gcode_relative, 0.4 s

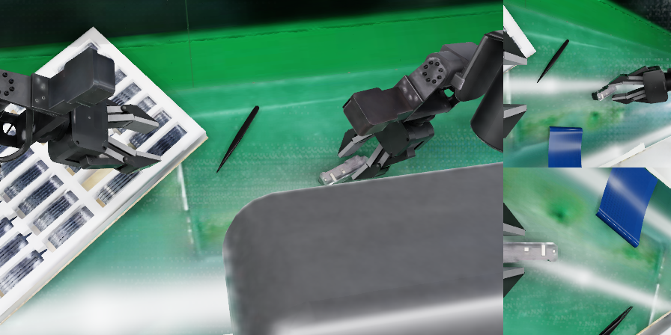R 354 -123 37, -18 47 -86, 94 35 0, 32. L 368 164 147, 0 -70 -71, -100 0 0, 41. Camera 45 66 881, 35 -4 -94, -11 -99 0

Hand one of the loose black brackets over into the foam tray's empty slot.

T1 G91 G1 X0.4 Y0.2 Z1.4 A0.0 B0.0 C0.2 S0.0
T2 G91 G1 X-0.3 Y-3.0 Z-4.3 A0.0 B0.0 C0.0 S40.3
